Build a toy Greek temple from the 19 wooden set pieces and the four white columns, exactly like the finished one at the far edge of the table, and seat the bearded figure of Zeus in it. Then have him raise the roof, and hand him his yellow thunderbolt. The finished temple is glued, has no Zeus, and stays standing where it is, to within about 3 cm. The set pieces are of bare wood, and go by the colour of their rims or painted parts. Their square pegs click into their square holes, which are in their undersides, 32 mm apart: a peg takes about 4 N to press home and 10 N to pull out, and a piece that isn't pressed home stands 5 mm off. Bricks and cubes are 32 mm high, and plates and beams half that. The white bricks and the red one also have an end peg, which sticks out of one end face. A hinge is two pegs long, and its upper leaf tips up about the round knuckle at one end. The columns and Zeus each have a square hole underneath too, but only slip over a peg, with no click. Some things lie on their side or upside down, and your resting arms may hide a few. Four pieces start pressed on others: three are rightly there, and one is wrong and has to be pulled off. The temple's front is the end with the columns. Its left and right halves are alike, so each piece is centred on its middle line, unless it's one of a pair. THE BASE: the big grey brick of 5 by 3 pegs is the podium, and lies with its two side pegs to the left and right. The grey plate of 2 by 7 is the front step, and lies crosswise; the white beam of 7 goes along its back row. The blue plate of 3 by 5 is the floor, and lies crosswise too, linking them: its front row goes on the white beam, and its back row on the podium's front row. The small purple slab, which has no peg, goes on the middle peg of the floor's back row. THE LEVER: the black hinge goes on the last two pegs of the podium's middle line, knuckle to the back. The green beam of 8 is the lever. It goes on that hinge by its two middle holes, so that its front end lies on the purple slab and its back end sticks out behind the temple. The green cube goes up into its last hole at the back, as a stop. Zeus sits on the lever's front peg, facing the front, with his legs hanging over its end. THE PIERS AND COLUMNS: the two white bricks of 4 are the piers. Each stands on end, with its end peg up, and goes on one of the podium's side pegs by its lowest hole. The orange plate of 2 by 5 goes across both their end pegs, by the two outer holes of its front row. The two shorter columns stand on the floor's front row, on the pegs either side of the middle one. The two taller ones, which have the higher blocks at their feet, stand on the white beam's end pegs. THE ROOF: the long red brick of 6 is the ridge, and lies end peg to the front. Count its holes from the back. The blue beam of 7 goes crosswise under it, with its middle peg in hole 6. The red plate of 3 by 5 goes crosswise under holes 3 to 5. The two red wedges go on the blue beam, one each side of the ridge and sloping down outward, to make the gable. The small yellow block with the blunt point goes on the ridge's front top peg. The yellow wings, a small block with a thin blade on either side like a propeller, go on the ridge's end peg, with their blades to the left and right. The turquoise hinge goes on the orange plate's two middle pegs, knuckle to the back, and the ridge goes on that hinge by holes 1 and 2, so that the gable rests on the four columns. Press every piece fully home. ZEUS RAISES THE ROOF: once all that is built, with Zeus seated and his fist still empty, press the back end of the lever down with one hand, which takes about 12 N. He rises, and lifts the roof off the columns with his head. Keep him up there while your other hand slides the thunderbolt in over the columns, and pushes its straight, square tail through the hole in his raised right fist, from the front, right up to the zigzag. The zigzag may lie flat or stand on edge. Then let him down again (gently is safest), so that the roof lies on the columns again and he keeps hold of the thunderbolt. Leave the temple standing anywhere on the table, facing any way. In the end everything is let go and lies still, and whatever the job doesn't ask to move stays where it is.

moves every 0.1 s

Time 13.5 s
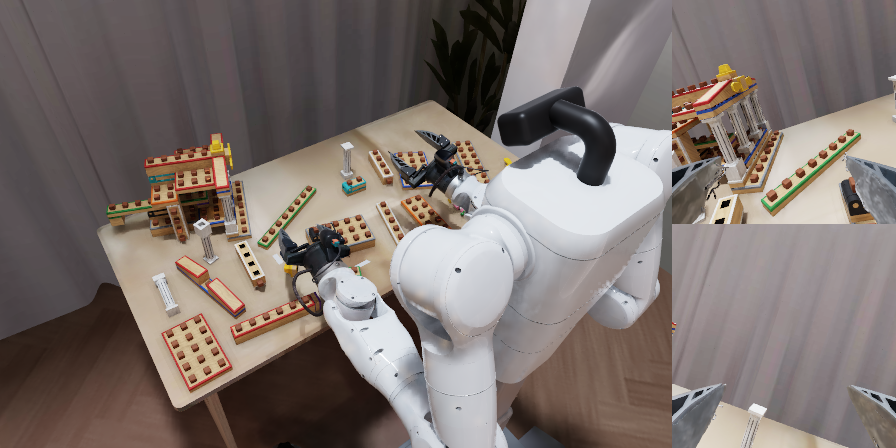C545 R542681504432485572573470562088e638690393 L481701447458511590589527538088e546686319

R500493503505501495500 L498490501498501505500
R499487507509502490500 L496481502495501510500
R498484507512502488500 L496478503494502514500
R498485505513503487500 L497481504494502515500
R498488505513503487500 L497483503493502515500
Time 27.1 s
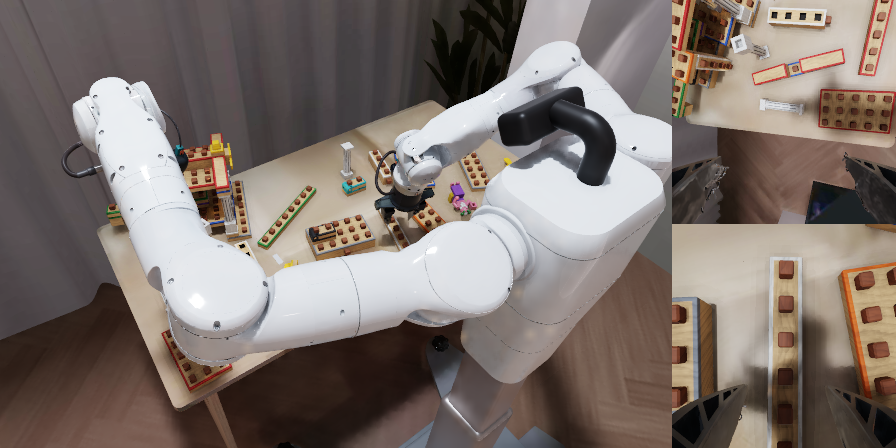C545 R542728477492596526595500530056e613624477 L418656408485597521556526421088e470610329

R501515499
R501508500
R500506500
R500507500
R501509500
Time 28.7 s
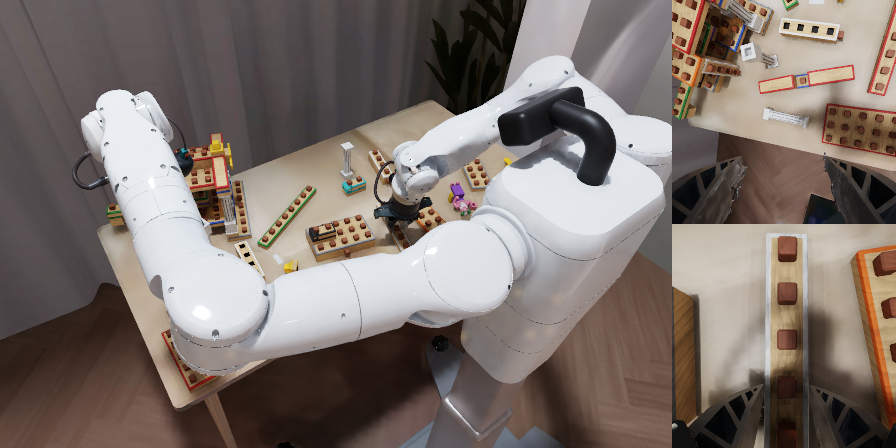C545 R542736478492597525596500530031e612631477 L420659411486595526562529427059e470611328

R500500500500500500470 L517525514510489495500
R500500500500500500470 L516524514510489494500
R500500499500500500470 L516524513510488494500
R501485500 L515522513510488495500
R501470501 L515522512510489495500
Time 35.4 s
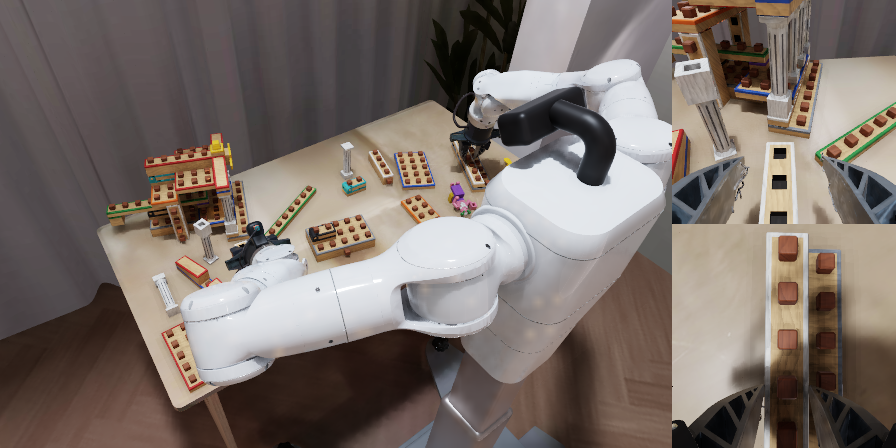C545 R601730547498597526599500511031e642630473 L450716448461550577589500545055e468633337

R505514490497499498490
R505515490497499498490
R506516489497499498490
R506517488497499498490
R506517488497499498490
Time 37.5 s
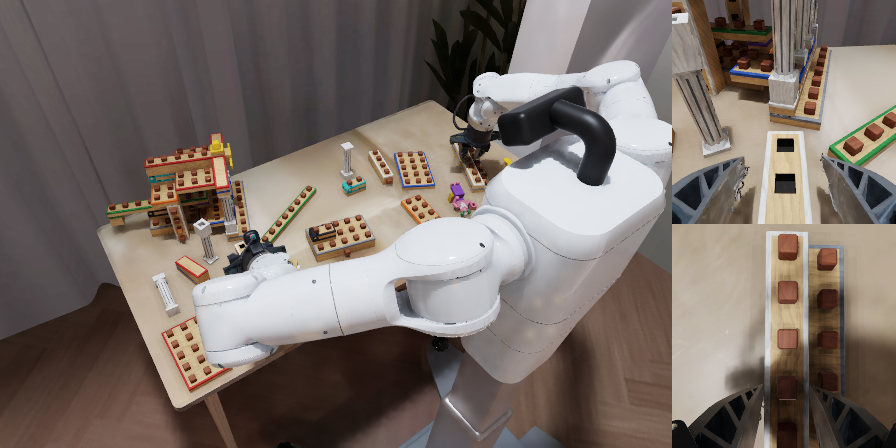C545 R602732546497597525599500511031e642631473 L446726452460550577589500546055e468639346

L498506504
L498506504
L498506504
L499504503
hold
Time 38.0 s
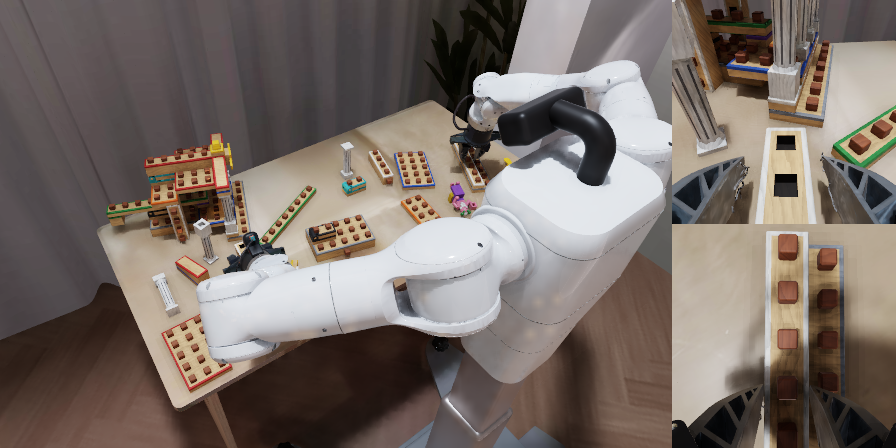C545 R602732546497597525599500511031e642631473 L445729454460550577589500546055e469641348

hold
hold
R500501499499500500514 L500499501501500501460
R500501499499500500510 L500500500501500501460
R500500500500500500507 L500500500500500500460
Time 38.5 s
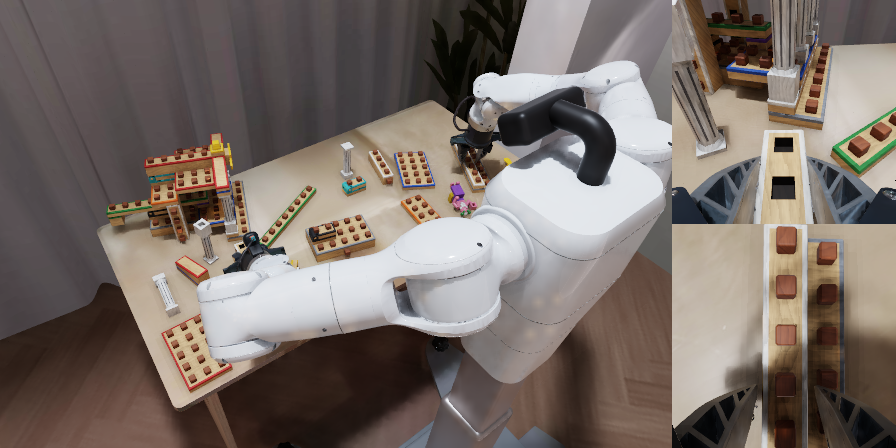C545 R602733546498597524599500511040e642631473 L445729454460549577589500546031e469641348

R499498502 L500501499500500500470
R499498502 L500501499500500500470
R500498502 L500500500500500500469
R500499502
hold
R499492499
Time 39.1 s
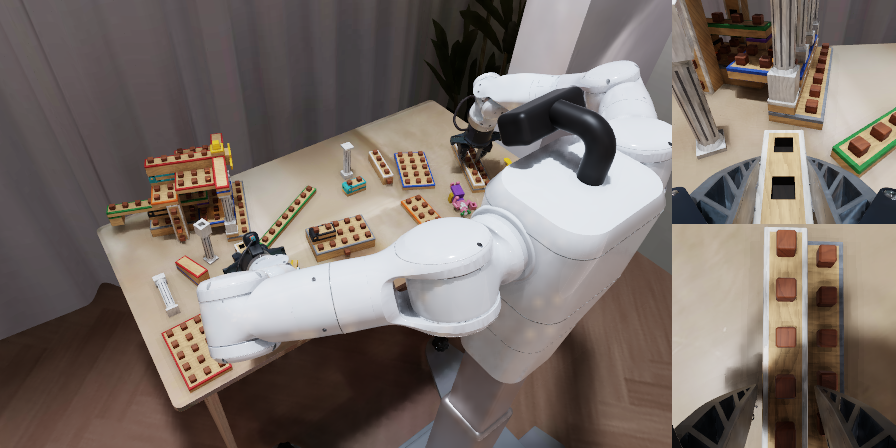C545 R602732546498597525599500511040e642631473 L445729454460549577589500546032e469641348

R499486498
R497482498500499501500 L500488500499501502490
R497482497500499502500 L500475500497503503490
R493484493501499503500 L504473504495506508490
R489487489501499503500 L508479507492509512490
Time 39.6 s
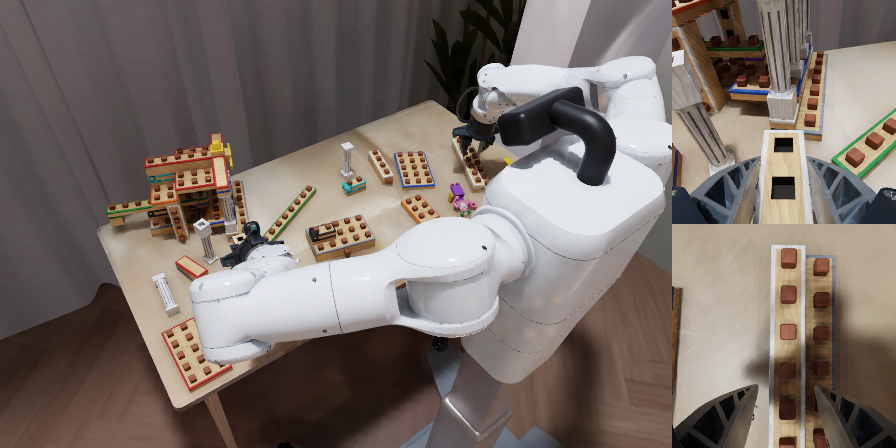C545 R601724544495597526599502512040e647628472 L446722454460551576591511540032e468637346

R491493491 L508491505495506507490
R496497497 L501494503
hold
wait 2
R493495493501499502500 L505496504496505505490
R487492486502498504500 L510494508492509511490
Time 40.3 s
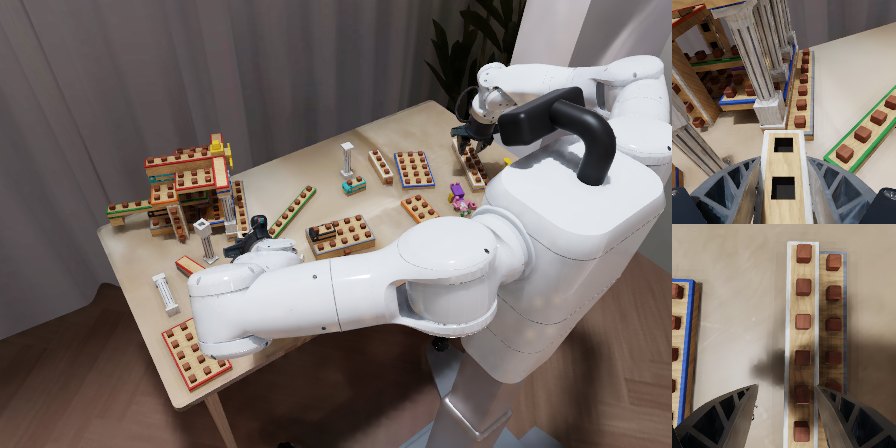C545 R598722541492596527599504513040e650627470 L448720456461553575592522532032e467635347

R482492482502498505500 L513494511490510512490
R482493482501498505500 L515496511490511512490
R482494482501497505500 L513495510491511512490
R482496482502498505500 L513497510491511512490
R481497481502498505500 L513497510491511512490
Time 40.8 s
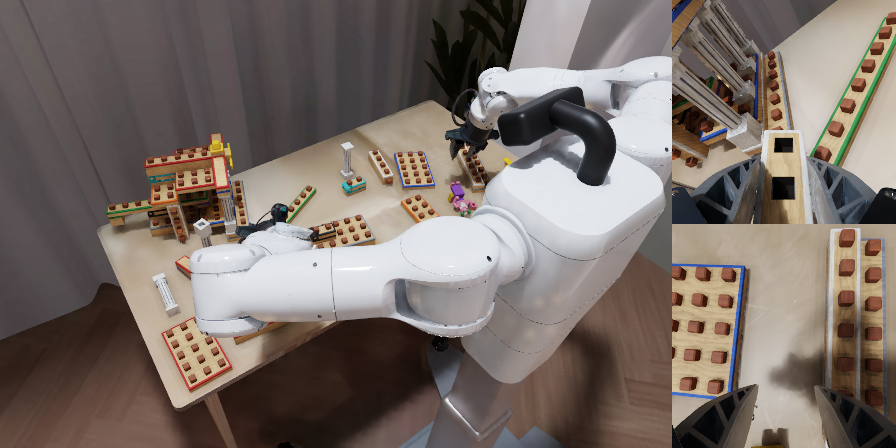C545 R589719532483594530598513516040e656626467 L454718461463558573588546508032e467632353

R481498481501497505500 L513498509490511512490
R482499481501497505500 L512499509490512512490
R483499481502498505500 L512499510491512512490e501498510
R482500480502498505500 L511499509491512512490e501499510
R482500480501497505500 L512499509491512511490
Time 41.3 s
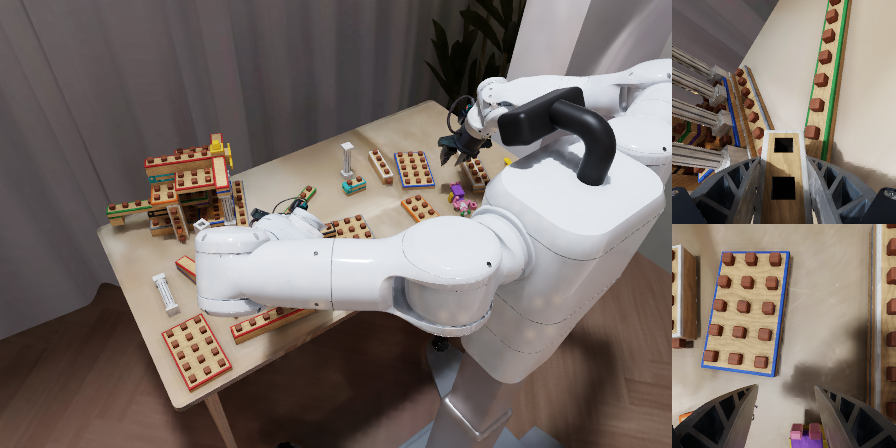C545 R580718523473591532596521520040e659626466 L461718465466563570574564480032e467629359

R482500480501497505500 L511498510492512511490
R483500481502497505500 L510499509491512511490
R482501480502497505500e505507496 L510499508491512511490
R483501480501498505500e504507496 L509498509492512512490
R483501479501498505500 L509500508491513512490
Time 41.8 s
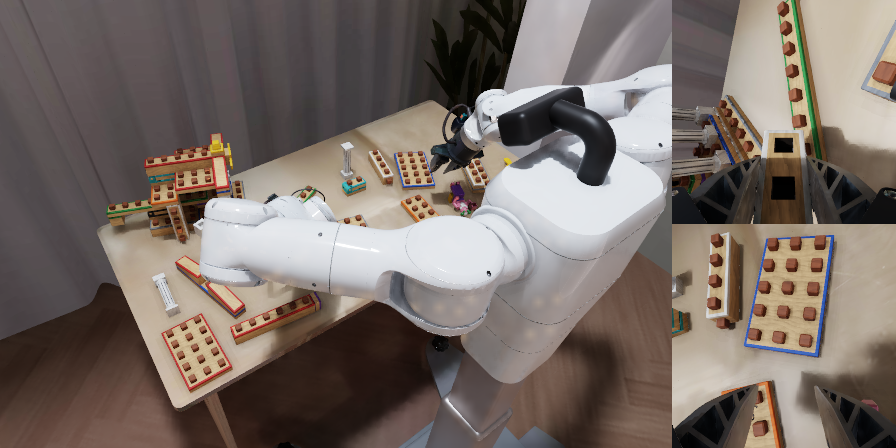C545 R570717515464587535592529525040e661628464 L467718469468567567553572454032e469624368

R482500480502497506500 L510500508491513511490
R482500480501497506500 L509499508492513511490
R484501479501497505500 L509500508492513511490
R484501480502497505500 L508500507491513511490
R484502479501497505500 L509499508491513511490
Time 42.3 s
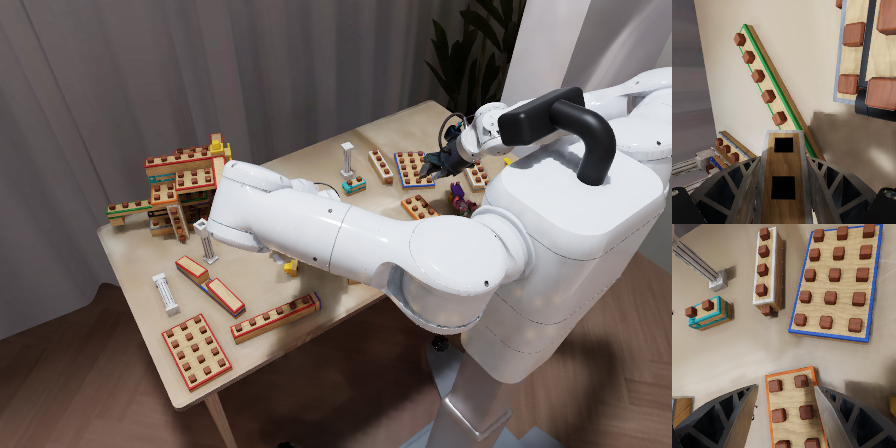C545 R561715506453580536588537530040e661629464 L472718473471571564524570433032e473617378

R483502479501498505500 L508499508492513511490e508491516
R482502478501498505500 L508499508493514511490e509491515
R482502477501497505500 L508500508492513510490
R483502478501497505500 L510499509492514510490
R483502478501497505500 L509499509493515510490
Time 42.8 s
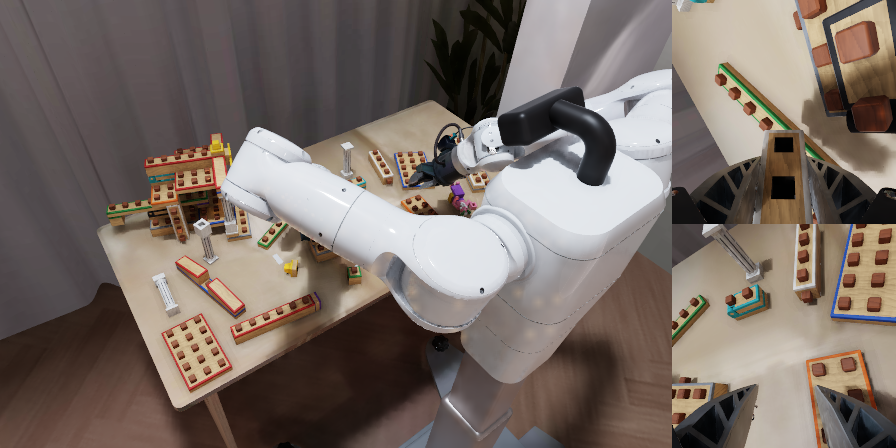C545 R552715497444574538583545535040e660631464 L478718477473575561493561421032e478611388

R483502478501497505500 L509500508492514510490
R483502478501497505500 L509499509492514510490
R482502478501497505500e495512501 L509498510493515510490
R482502478501497504500e494513501 L508499508493515510490
R482501479501497504500 L509500508493515510490
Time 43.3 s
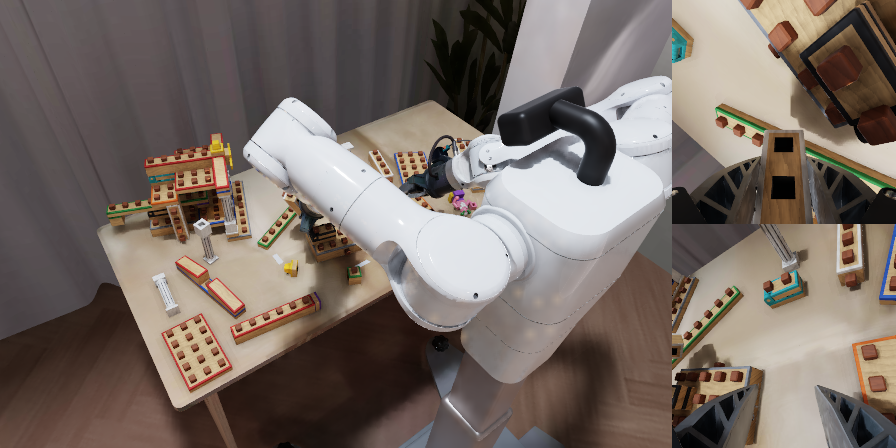C545 R543714488436567538577550540040e657635465 L484719481476579557461546420032e487606397

R482501480502497505500 L509500509493515510490e513496512
R483501479501498505500 L509500509493515509490e513497511
R484503477500498504500 L511500510494515508490
R483503479501497504500 L511499510494515509490
R483504479501497504500 L510500509494515509490
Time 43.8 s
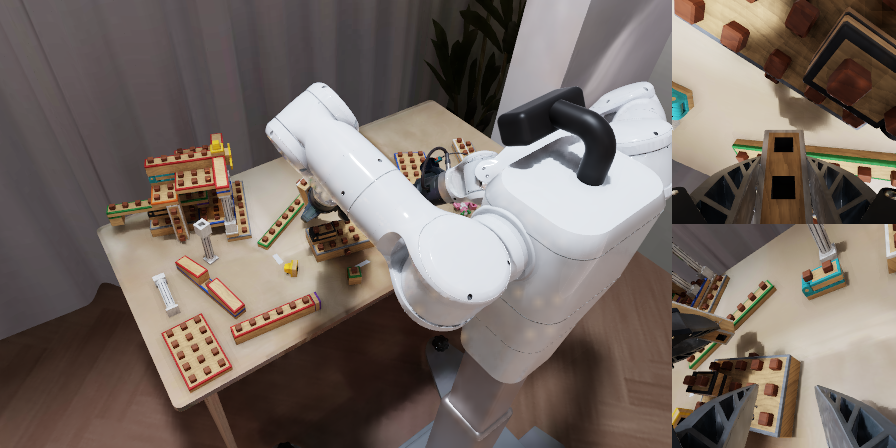C545 R535714480430561538571555544040e652639467 L489719485479582553436529429032e494604403

R483504478501498504500 L511500510494516509490
R484506480501498504500 L511502509493516509490
R485508481501498504500 L511501510494516509490
R490513485501498503500e492517497 L510503509495515508490
R493515488e494516496 L510504507495513507490
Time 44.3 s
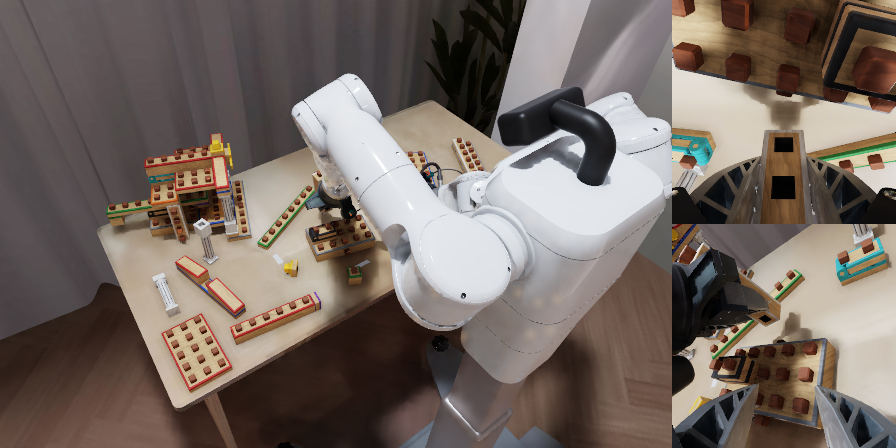C545 R526716471424554537565559548040e646646468 L496721489481585549413509451032e503603409

R496513493499499501500 L508504504496509505490
R495508495 L504505501498506503490e502504502
R497507496501500501500 L501507498498505502490e498505501
R497507495 L502508497498504502490
R499509494500499501500 L502506498499504502490
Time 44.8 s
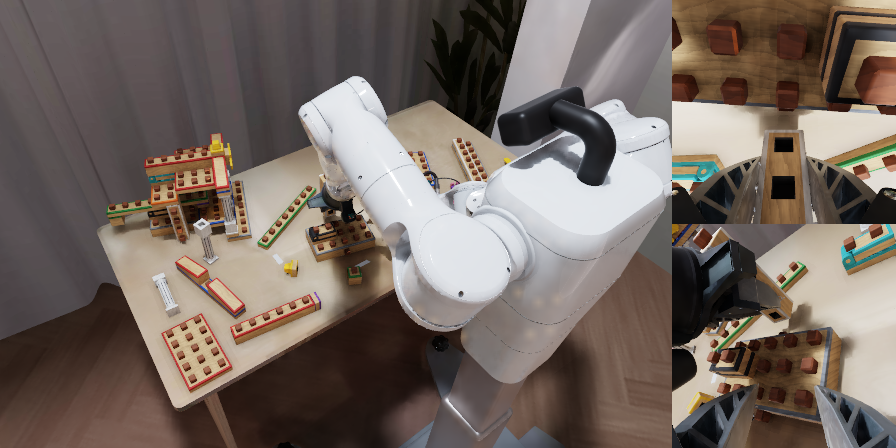C545 R524720469422551537563560549040e644650467 L498724489482586547408503461032e505605411

R499507495 L502507498499504502490
R499507495 L501507498499504502490
R498505496 L502505498499503501490
R499504497
R500503498
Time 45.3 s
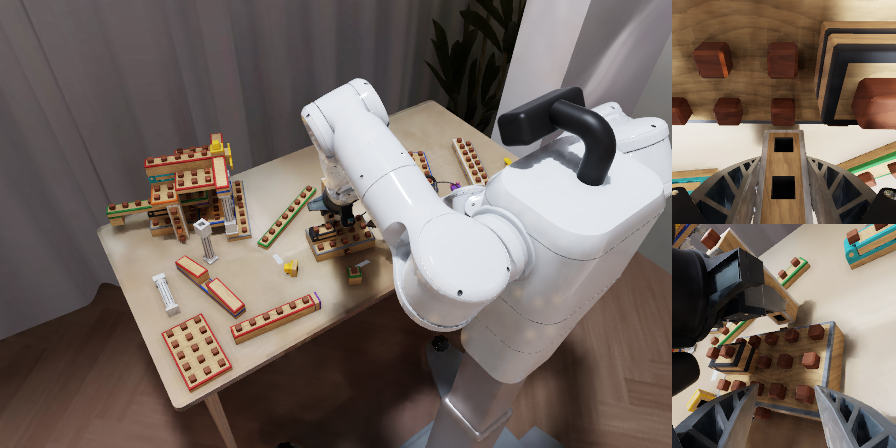C545 R523721469422551536562561549040e643651467 L499726488482587547406500465032e506606411

R501503498
R501502498
R501502498
hold
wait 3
R500501500500500501460 L500503500
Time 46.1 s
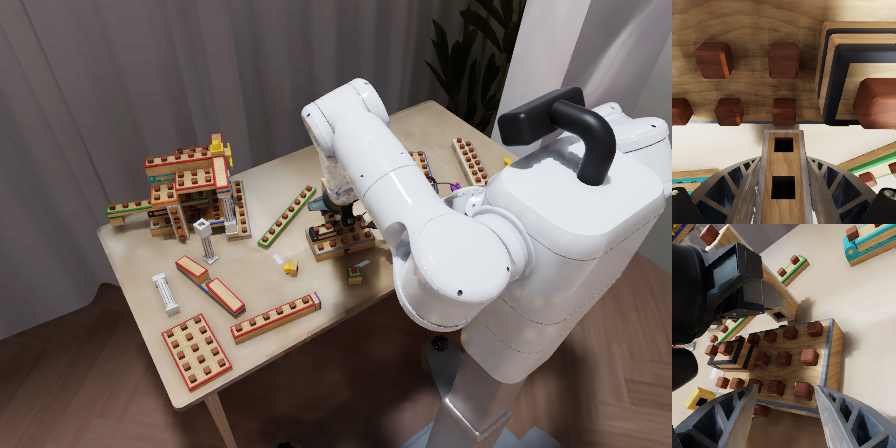C545 R524722468422551536562561549033e643651467 L499727488483587547406500465032e506606411

R499503500500500501460 L500506499
R500505500500500500474 L500507498
R500503500500500500494 L500507498499500500490
R500503500 L500507498
R499502500 L500505499
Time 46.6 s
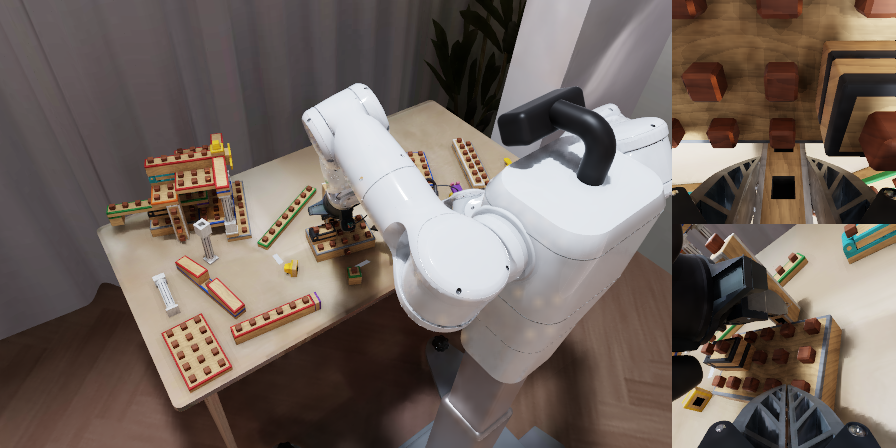C545 R524723468422551536562561549000e642652467 L499730487483587546406500465032e506609412

L500502500
hold
R500503500
R500506500
R500507500
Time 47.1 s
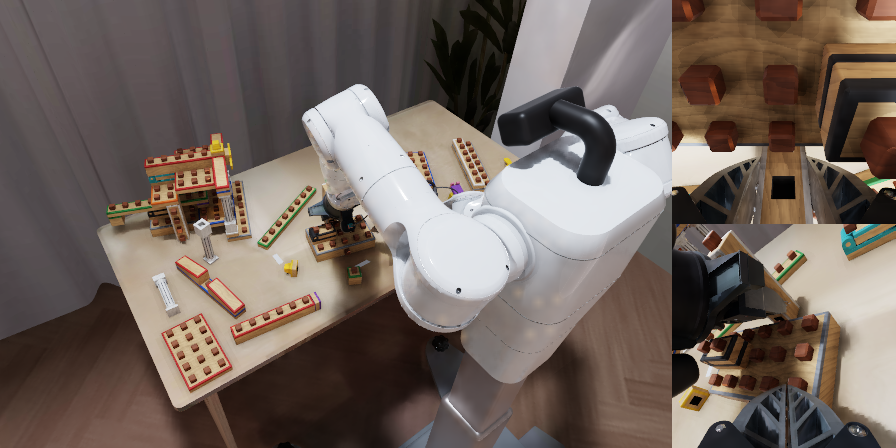C545 R524725468422551536562561549000e642653466 L499730487483587546406500465032e506609412

R500507500
R500507500
R500506500
R500505500
R500507500
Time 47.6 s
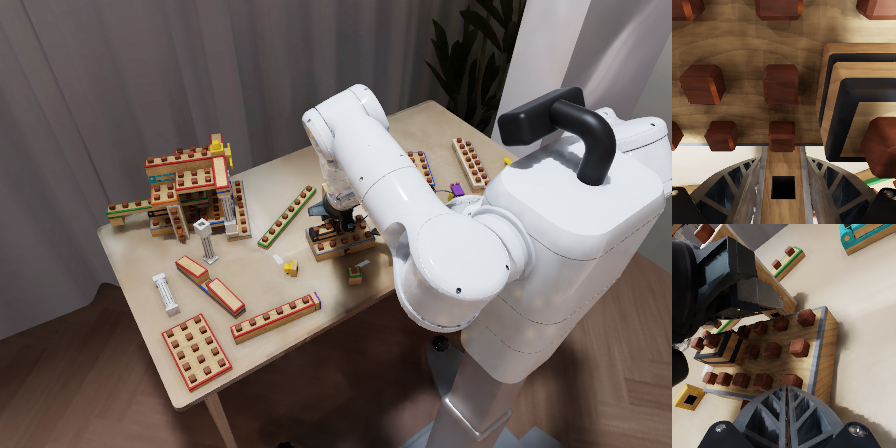C545 R523727468421550536561561550000e641654466 L499730487483587546406500465032e506609412

R501506500
R503507500
R500500500500500500500
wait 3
R502503499
R504506499499500498500
R505508498
R506510498498500497500
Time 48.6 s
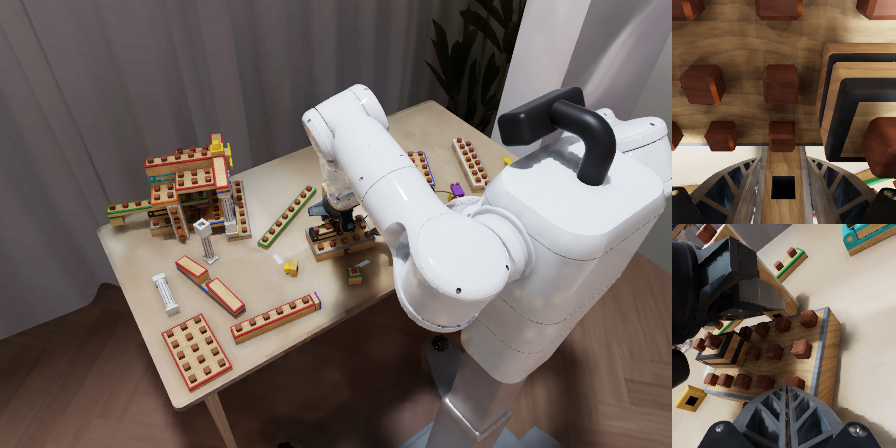C545 R523727468421549536561562550000e641654466 L499730487483587546406500465032e506609412

R507513497498500496500
R507512497498500497500
R507512497498500497500
R507512497498500497500
R507512497499500496500
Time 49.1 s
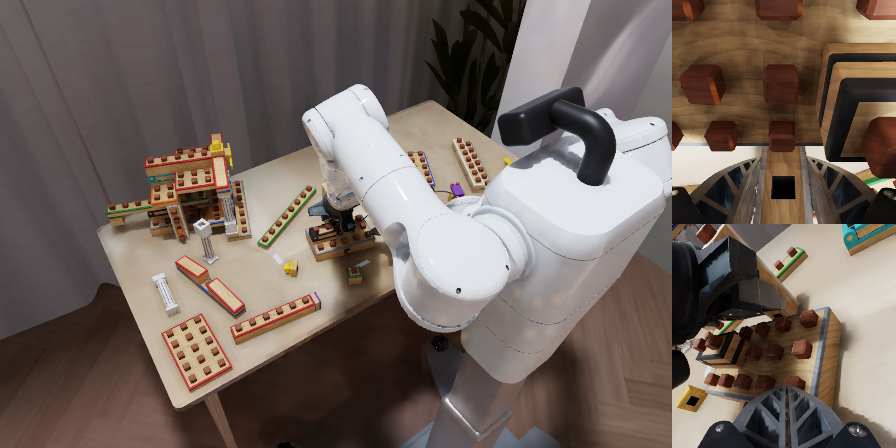C545 R522727468420549536561562550000e641654466 L499730487483587546406500465032e506609412

R508512497499501496500
R508512498498501497500
R507512498498500497500
R507512497498500497500
R508512497498500496500
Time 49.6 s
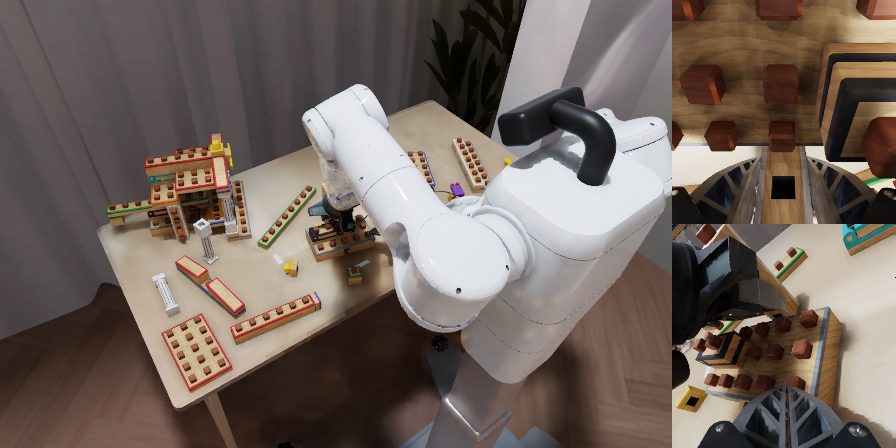C545 R522727468421549536561562550000e641654466 L499730487483587546406500465032e506609412

R508512497499500496500
R508512497499500497500
R508512497498500497500 L500501500500501500490
R508512497498500497500 L501501497
R508512497498501496500 L502501494
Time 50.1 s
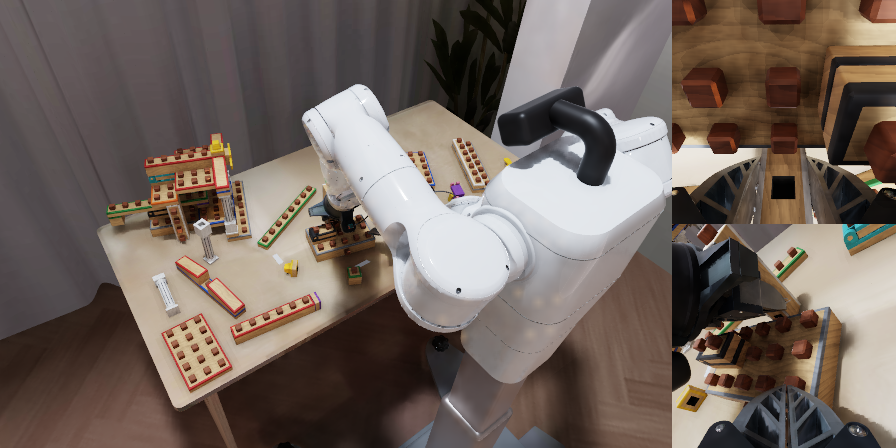C545 R522727468420549536561562550000e641654466 L500731487483587546406500466032e506609412

R507512497499501496500 L502501494
R507512497499500496500 L500500496
R508512498498500497500 L500501497
R508512498498500497500 L500501497
R508512497499500497500 L500502497
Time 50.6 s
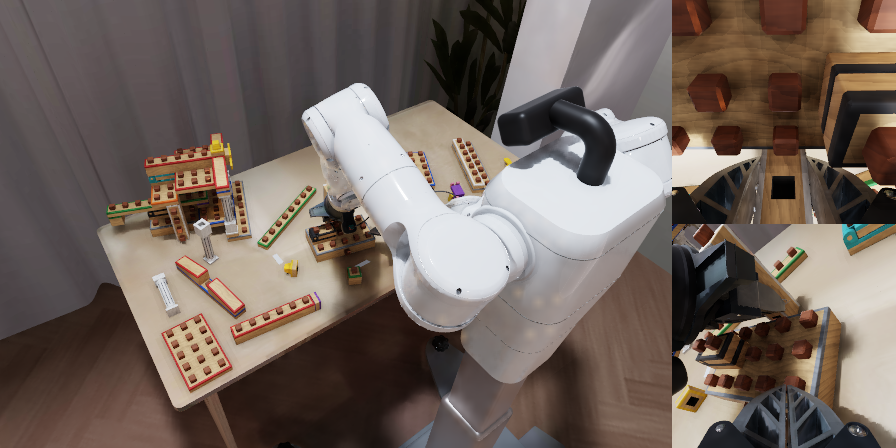C545 R522727468421549536561562550000e641654466 L500730486483587547406500466032e506608412

R508512497499500496500 L500502497
R508512498498500496500 L500501497
R508512498498500497500 L500501497
R508512498498501497500 L500501498
R508512498499501496500
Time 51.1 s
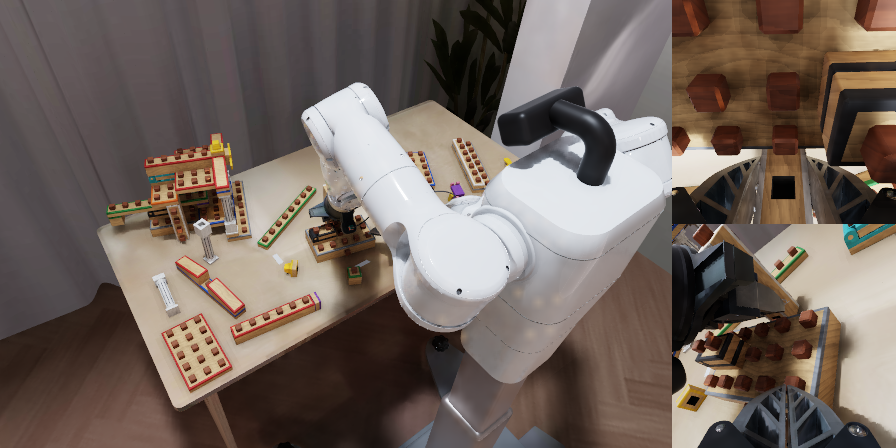C545 R522727468420549536560562550000e641654466 L500730486483587547406500466032e506608412

R508512498499501496500
R508512498498500497500
R508512498498500497500
R508512498499500496500
R508512498499501496500
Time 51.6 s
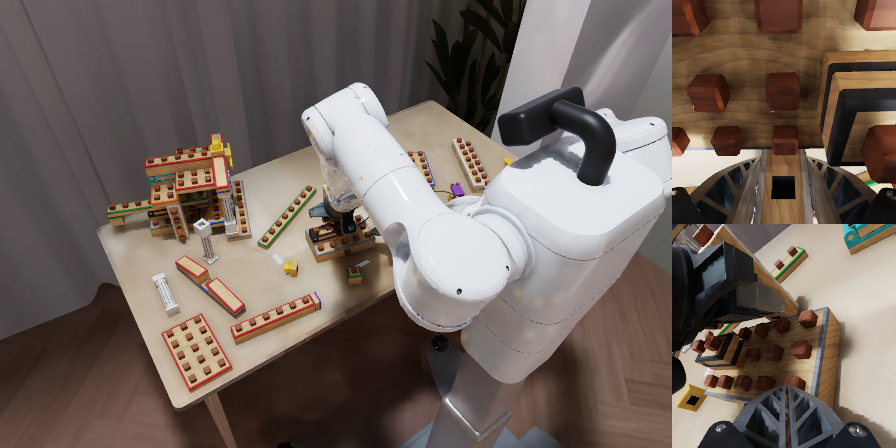C545 R522727468421549536561562550000e641654466 L500730486483587547406500466032e506608412

R508512498499501497500
R508512498498500497500
R508512498498500497500
R508512498499500496500
R508512498499501496500
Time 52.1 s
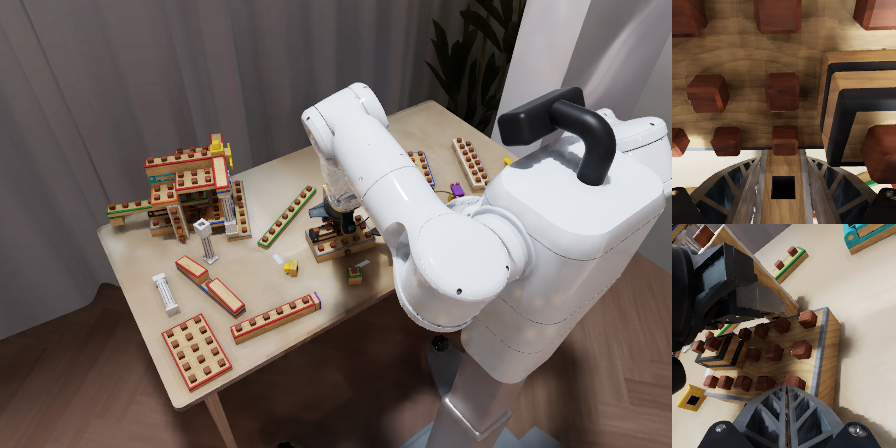C545 R522727468420549536561562550000e641654466 L499730486483587546406500466032e506608412

R508512498499501496500
R508512498498500497500
R508512498498500497500
R508512498499500496500
R508512498499501496500
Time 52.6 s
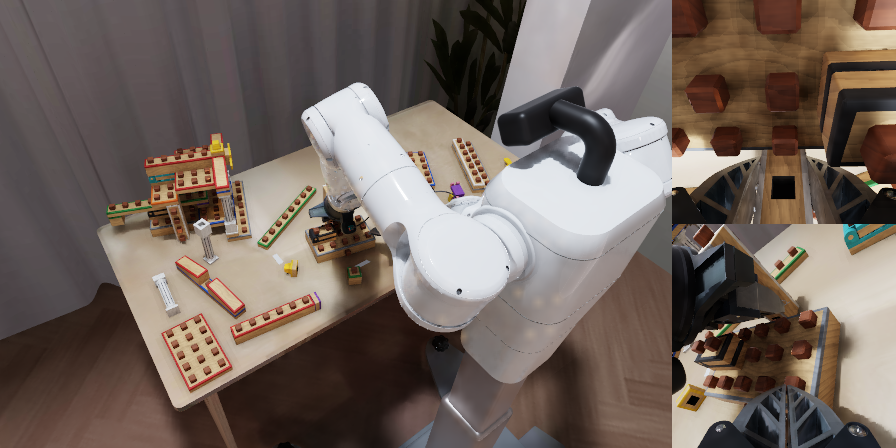C545 R522727468420549536561562550000e641654466 L499730486483587546406500466032e506608412

R508512498498501496500 L498501502500499500490
R508512498498500497500 L496501504
R508512498498500497500 L497500505
R508512498499500496500 L498499504
R508512498499501496500 L499499502
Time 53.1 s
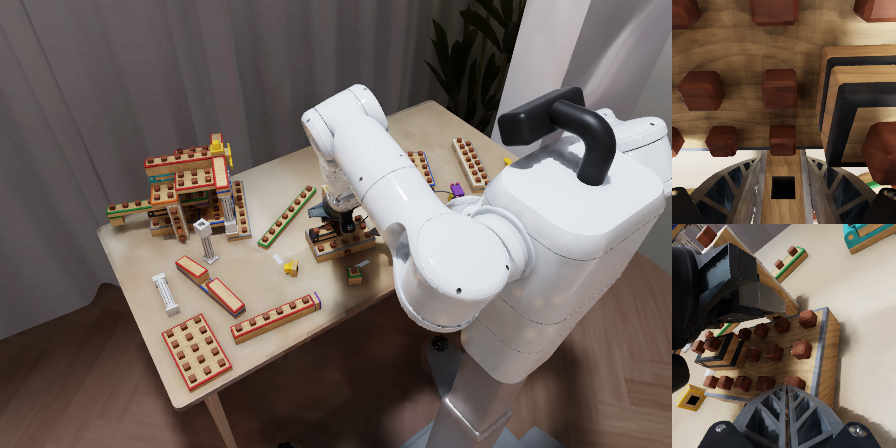C545 R522727468421549536561562550000e641654466 L499731486483587546406500465032e506609412

R508512498499501497500 L500499499
R508512498498500497500 L501499497
R508512498498500497500 L501499495
R508512498499500496500 L501499497
R508512498499501496500
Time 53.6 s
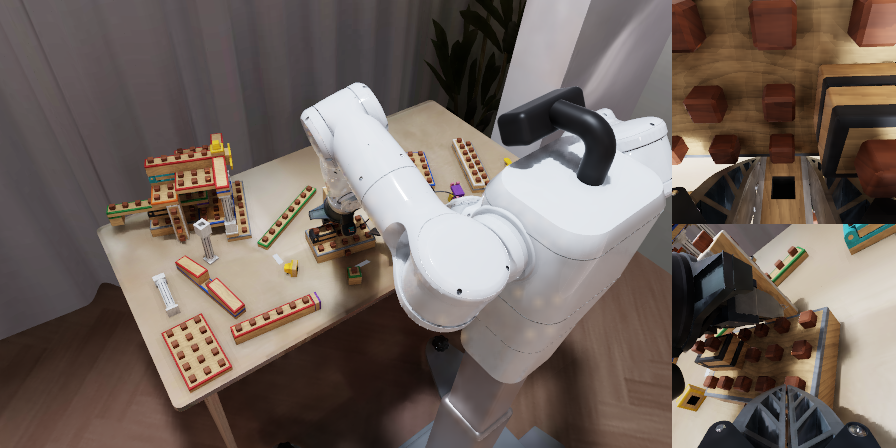C545 R522727468420549536561562550000e641654466 L499731484483587546406500465032e505608412

R508512498499501496500
R508512498498500497500
R508512498498500497500
R508512498499500496500
R508512498499501496500
